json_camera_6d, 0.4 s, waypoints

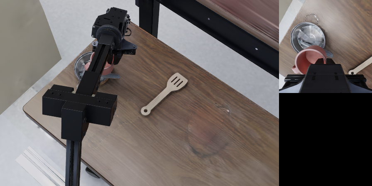R -62 -84 946, -10 44 89, 99 6 9, 7. Camera 922, 0 -45 -89
{"arm": {"position": [-0.062, -0.084, 0.946], "rotation": [0.015, -0.894, 0.448, 0.994, 0.060, 0.087], "gripper": 0.007}}

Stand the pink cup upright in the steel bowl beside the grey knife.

{"arm": {"position": [-0.085, -0.114, 0.967], "rotation": [-0.139, -0.888, 0.438, 0.985, -0.077, 0.156], "gripper": 0.000}}
